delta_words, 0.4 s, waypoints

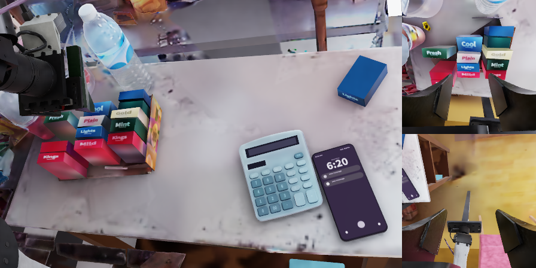R 394 386 219, 6 89 46, 99 2 -16, 87. L -389 542 398, -2 89 45, 100 3 -3, 63. Camera 699, -24 84 48, 96 27 0

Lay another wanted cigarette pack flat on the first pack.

R right 0 L left 7 down 37 near 13 tipnear 8 cw 1 tipright 2 close 1
